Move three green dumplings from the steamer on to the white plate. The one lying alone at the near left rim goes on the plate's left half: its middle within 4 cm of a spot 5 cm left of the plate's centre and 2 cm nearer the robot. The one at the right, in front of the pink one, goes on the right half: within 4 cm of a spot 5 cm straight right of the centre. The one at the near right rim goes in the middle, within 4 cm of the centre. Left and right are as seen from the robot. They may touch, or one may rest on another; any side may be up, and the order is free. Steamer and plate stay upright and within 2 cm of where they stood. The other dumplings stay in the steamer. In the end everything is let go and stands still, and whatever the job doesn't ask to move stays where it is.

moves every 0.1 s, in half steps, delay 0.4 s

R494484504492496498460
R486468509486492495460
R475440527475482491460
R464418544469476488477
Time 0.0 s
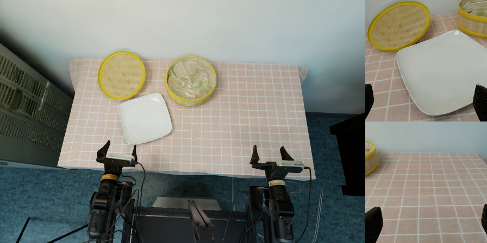C571 R584691289507528596600497493100 L437694295507538592598515487099

R450408575465468484491
R441408597461462482500
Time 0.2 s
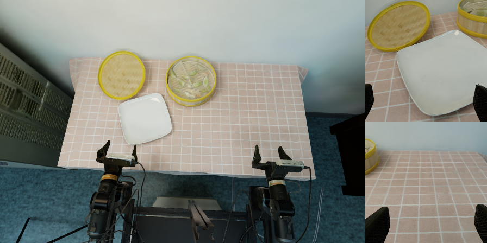C571 R584690289506532594600496494065 L437694295507538592598515487099

R430424620463460482500
R421438631465456484500
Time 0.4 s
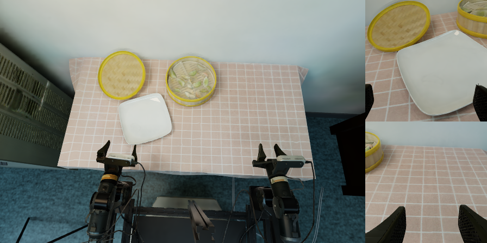C571 R581684292501541591600494501044 L437694295507538592598515487099

R413462635467456486500
R407476635471456486500
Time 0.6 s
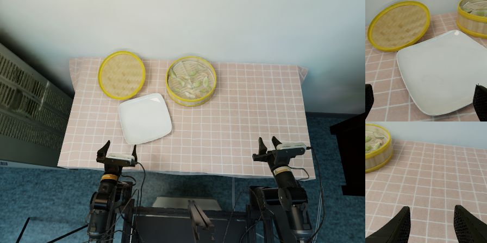C571 R577676299495551586599490512043 L437694295507538592598515487099

R399496632473456487500
R395508628475456489500
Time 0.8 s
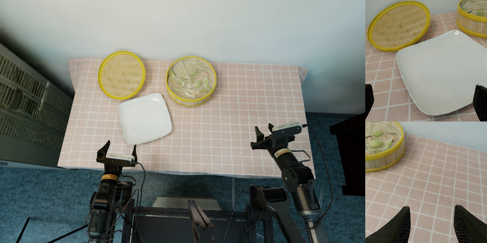C571 R571671310488560579596488524043 L437694295507538592598515487099

R388522620479454491500
R384532613482452493500
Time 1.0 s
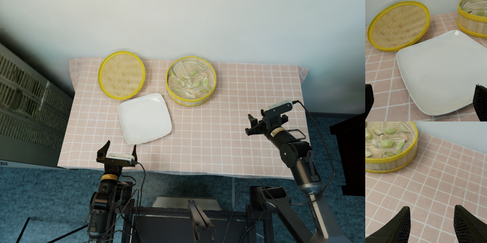C571 R564669322481569570592488537043 L437694295507538592598515487099

R377544601484450495500
R373552593486450497500
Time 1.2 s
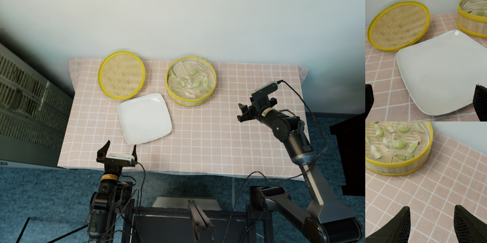C571 R555670333475575562587489549043 L437694295507538592598515487099

R372562577488448497500
R371568565490448499500
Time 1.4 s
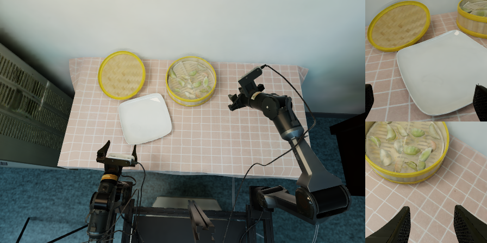C571 R546673344469579553579490560043 L437694295507538592598515487099

R380568547492450500500
R388564532494452502500
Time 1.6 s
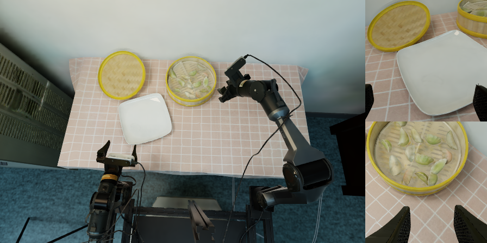C571 R536678352463582545570493571043 L437694295507538592598515487099

R407554519496458502500
R420546508498464502500
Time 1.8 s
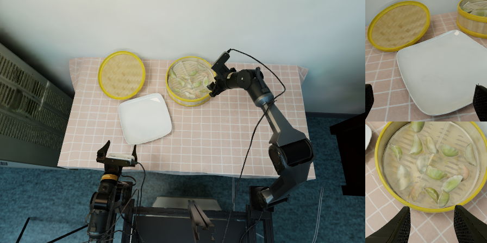C571 R528683357459583538563495578043 L437694295507538592598515487099

R440532501500472502500
R452522499500476502500
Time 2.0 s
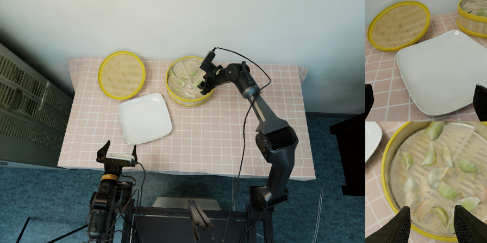C571 R516692362454584528549498587043 L437694295507538592598515487099

R472508498500484502500
R484498497502490502500
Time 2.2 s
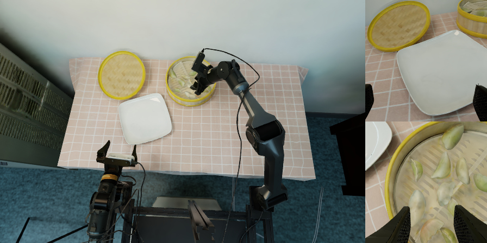C571 R510697364451584522540500592043 L437694295507538592598515487099

R492492496
R494490498
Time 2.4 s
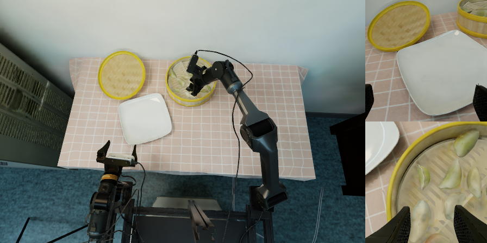C571 R506700364449584518534500594043 L437694295507538592598515487099

R494490498
R494490498
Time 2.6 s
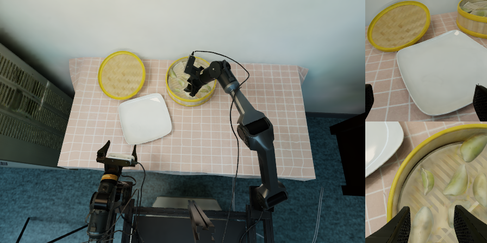C571 R505701364449584516532501595043 L437694295507538592598515487099

R494490498
R496492498
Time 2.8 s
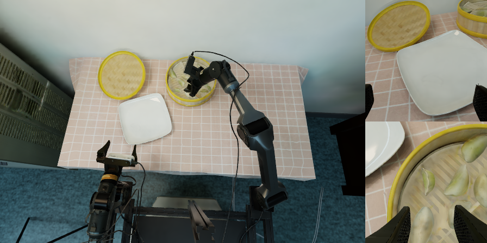C571 R504701364449584516532501595043 L437694295507538592598515487099

R498492500
R500494500
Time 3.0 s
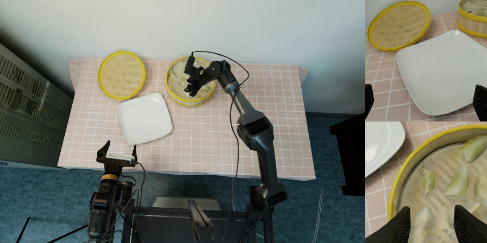C571 R504701364448584516531501595043 L437694295507538592598515487099

R500494500
hold
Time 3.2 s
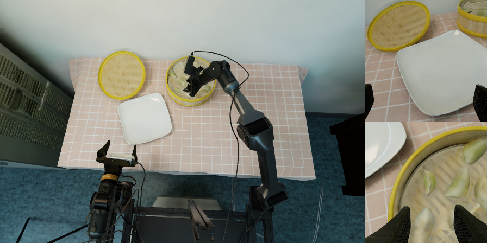C571 R504701364448584516530500595043 L437694295507538592598515487099

hold
R488506503500500500495
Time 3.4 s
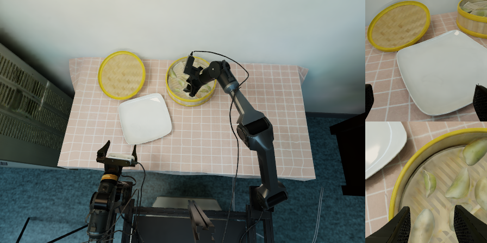C571 R504701364448584516530500595043 L437694295507538592598515487099

R476514507500500500495
R459534512500498500492
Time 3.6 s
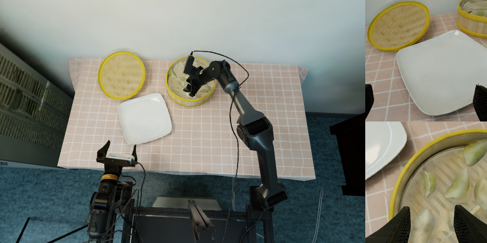C571 R504700364448584516530500595043 L437694295507538592598515487099

R451556513498498500492
R457568510498500498494
R462568510500502498500
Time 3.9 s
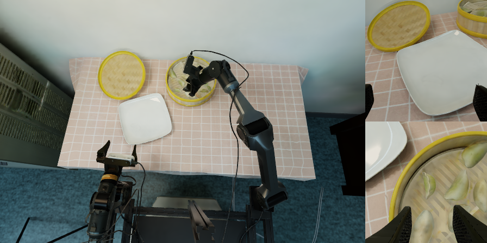C571 R502699364447583518529498596039 L437694295507538592598515487099

R475562511
R481556517
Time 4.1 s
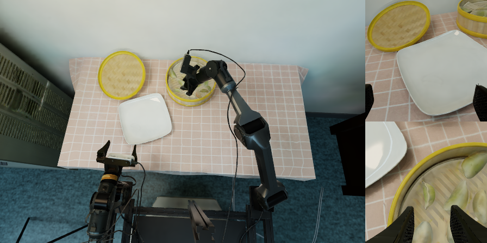C571 R497702366446582518528498596032 L437694295507538592598515487099

R491548517
R497542514
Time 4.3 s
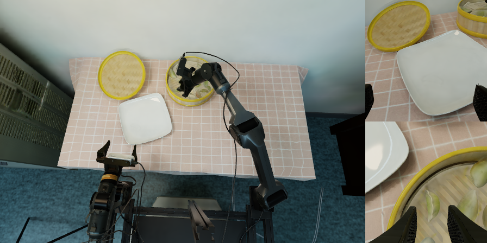C571 R494707365446583516526499596030 L437694295507538592598515487099

R501534512
R502530508498504498500
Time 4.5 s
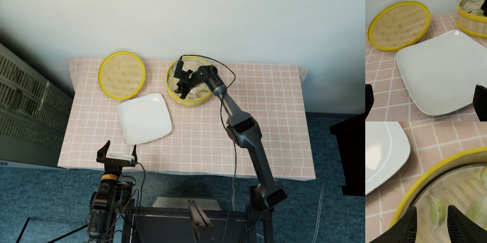C571 R492711365446583516526499596030 L437694295507538592598515487099

R502528504
R502524504
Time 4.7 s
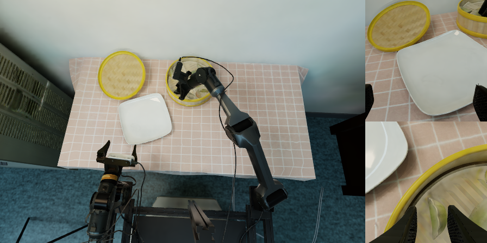C571 R491713366446583517527498596030 L437694295507538592598515487099

R502518502
R504516502
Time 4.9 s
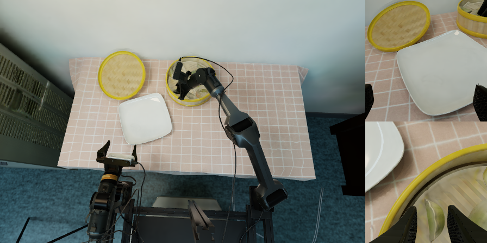C571 R491714367446582517528498596030 L437694295507538592598515487099

R504516500498502498495
R504516500498502498495
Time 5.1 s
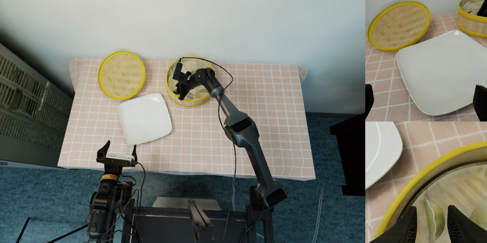C571 R491715367446583517528498596030 L437694295507538592598515487099

R504514502498502498492
R502510502500502498492
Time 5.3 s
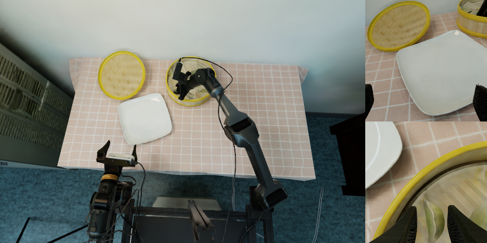C571 R491715367446582517528498596030 L437694295507538592598515487099

R502508502500500498492
R500504502500500500492
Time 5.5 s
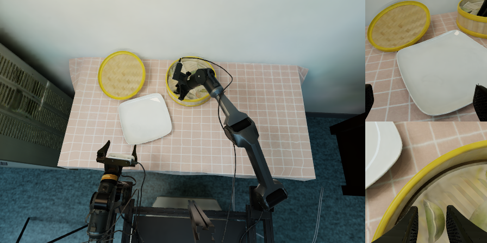C571 R491716367446583517528498596026 L437694295507538592598515487099

R500502502500500500493
R500500500500500500495
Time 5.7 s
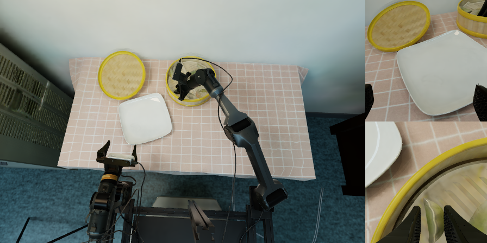C571 R491717367447583517528499596021 L437694295507538592598515487099

R500502500500500500495
R500502500500500500495
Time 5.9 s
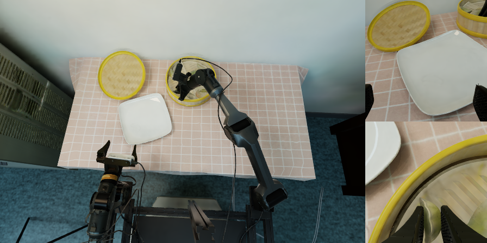C571 R491717367447583517528499596014 L437694295507538592598515487099

R500502500500500500495
R500490502502500502506
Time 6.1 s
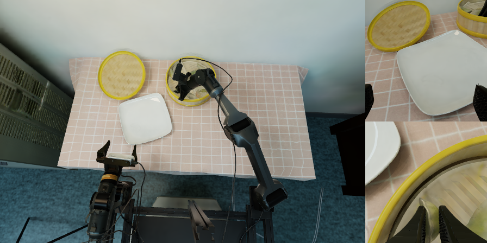C571 R491717367447583517528499596013 L437694295507538592598515487099

R502482502
R502460502506500504500
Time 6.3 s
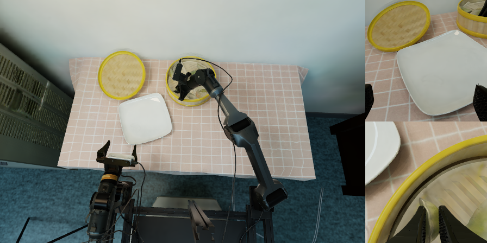C571 R491717367447583517528499596013 L437694295507538592598515487099

R500440502506500506500
R492414496510500507500
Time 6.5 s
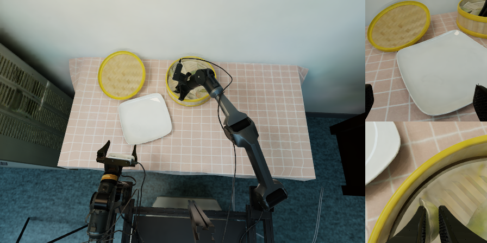C571 R491717367447583517528499596013 L437694295507538592598515487099

R483394489510500507500
R473406477508500506500
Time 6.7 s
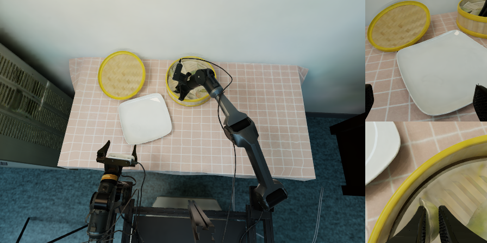C571 R492717367447583517528499596013 L437694295507538592598515487099

R466428468
R473454473
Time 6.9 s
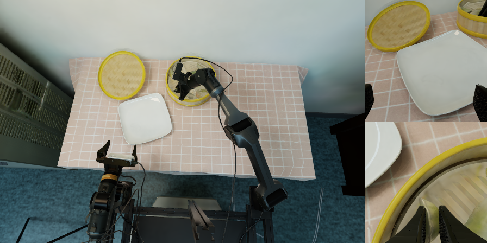C571 R491713367446582518528497596013 L437694295507538592598515487099

R485472483
R497482490
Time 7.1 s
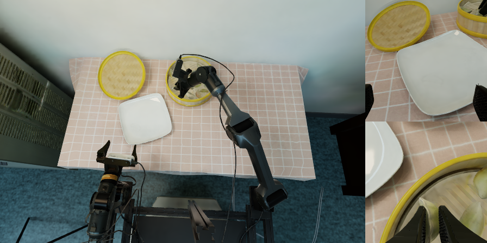C571 R490706367445581521529495595013 L437694295507538592598515487099

R504484496
R504484498
